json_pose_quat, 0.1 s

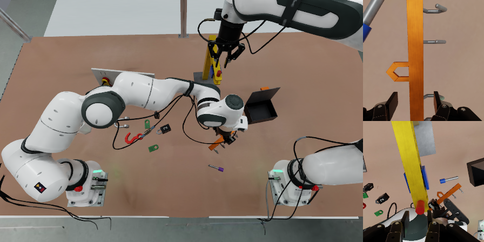R 404 -139 383, -25 5 -97, -13 -99 -2, 32. L 184 -194 40, -13 -7 -99, -78 -60 15, 59. Camera -53 19 935, 36 1 -93, -1 -100 -1
{"right": {"position": [0.404, -0.139, 0.383], "rotation": [0.018, -0.990, 0.063, 0.127], "gripper": 0.032}, "left": {"position": [0.184, -0.194, 0.040], "rotation": [0.063, 0.895, -0.440, -0.043], "gripper": 0.059}}

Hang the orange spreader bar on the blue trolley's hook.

{"right": {"rotation": [0.018, -0.990, 0.063, 0.126]}, "left": {"position": [0.187, -0.200, 0.028], "rotation": [0.065, 0.895, -0.439, -0.033]}}
